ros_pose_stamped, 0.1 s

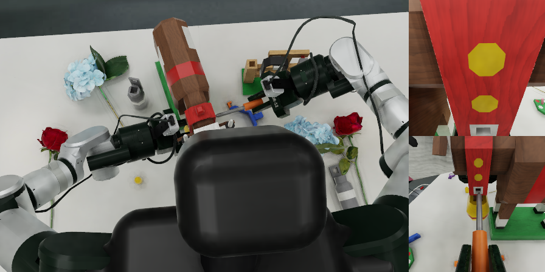R 350 -126 206, -20 85 -49, 97 23 0, 18. L 312 31 179, 23 -96 -17, -97 -23 1, 22. Camera 60 26 1192, 22 -2 -98, -8 -100 0
right_pose: {position: {x: 0.3502, y: -0.1262, z: 0.2064}, orientation: {x: -0.536, y: -0.677, z: -0.315, w: 0.395}}
right_gripper: {position: 0.0180}
left_pose: {position: {x: 0.3115, y: 0.0309, z: 0.1785}, orientation: {x: 0.602, y: -0.473, z: 0.502, w: 0.402}}
left_gripper: {position: 0.0219}

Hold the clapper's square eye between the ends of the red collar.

right_pose: {position: {x: 0.3475, y: -0.1195, z: 0.2056}, orientation: {x: -0.535, y: -0.677, z: -0.313, w: 0.396}}
right_gripper: {position: 0.0000}
left_pose: {position: {x: 0.3114, y: 0.0308, z: 0.1783}, orientation: {x: 0.602, y: -0.473, z: 0.502, w: 0.402}}
left_gripper: {position: 0.0000}
